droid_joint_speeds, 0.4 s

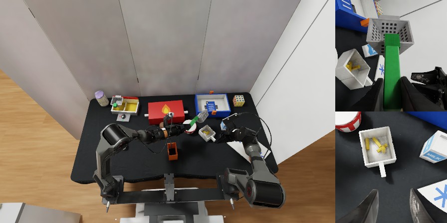R joints -10 57 -29 17 41 -46, 223 -302 156, 44 13 -89, 41 -91 7, 32. L joints -48 113 -47 26 -51 -80, 274 -107 172, 35 -91 -21, -27 -32 91, 18. Camera -199 -4 1042, 55 1 -83, -3 -100 -3

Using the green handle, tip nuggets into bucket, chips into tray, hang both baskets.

[0.05, 0.57, 0.06, 0.33, -0.31, -0.61, 0.69, 0.21, -0.19, 0.24, -0.01, 0.11, 0.45, 1.00]
